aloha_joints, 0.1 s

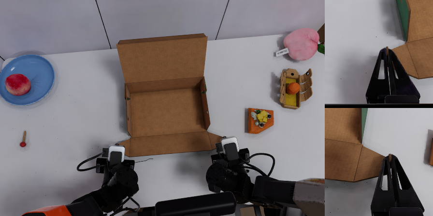R joints 63 90 -28 -9 -53 36, 237 -163 67, 86 -5 -51, 6 -98 19, 2. L joints -58 88 -18 -31 47 -19, 253 168 65, 86 -4 -52, -15 -97 -18, 3. Camera 74 50 870, 34 -4 -94, -11 -99 0
[-1.017, 1.539, -0.313, -0.538, 0.815, -0.338, 0.03, 1.100, 1.571, -0.484, -0.151, -0.931, 0.622, 0.03]

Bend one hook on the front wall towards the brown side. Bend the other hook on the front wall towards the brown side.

[-1.032, 1.547, -0.341, -0.514, 0.819, -0.037, 0.00, 1.108, 1.590, -0.530, -0.117, -0.940, 0.341, 0.00]
